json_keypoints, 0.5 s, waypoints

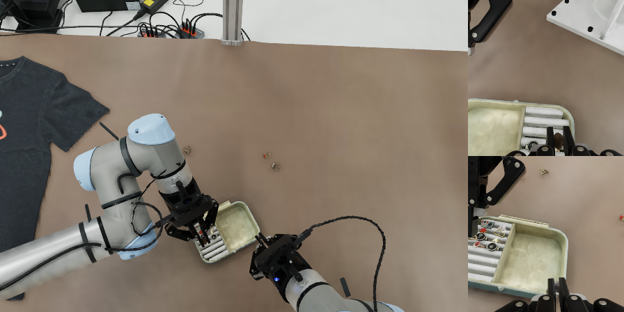R 333 -109 86, 61 34 -72, 60 -79 14, 8. L 330 26 73, -54 -33 -77, -55 83 3, 13. Camera 211 -28 844, 40 -1 -92, 3 -100 3
{"right": {"points": [260.4, -150.0, 171.9, 324.8, -98.4, 83.7, 341.4, -120.0, 87.4]}, "left": {"points": [394.5, 66.0, 166.0, 320.8, 39.7, 73.6, 338.8, 12.4, 72.8]}}

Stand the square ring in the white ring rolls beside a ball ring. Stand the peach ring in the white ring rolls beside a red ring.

{"right": {"points": [254.2, -147.0, 170.1, 322.4, -97.1, 84.3, 333.3, -114.3, 85.3]}, "left": {"points": [398.4, 61.8, 160.1, 321.8, 29.9, 72.7, 332.3, 12.4, 72.3]}}
